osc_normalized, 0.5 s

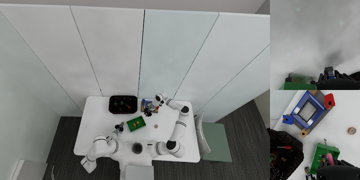R 344 -84 172, -10 28 -95, -75 -65 -11, 14. L 261 162 31, 60 -16 -78, 45 88 17, 18. Camera -141 22 1462, 50 1 -86, 3 -100 1

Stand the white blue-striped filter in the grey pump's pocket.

[0.000, 0.000, 0.000, 0.000, 0.000, 0.000, 1.00, 0.040, -0.001, 0.006, -0.031, 0.341, 0.028, 1.00]
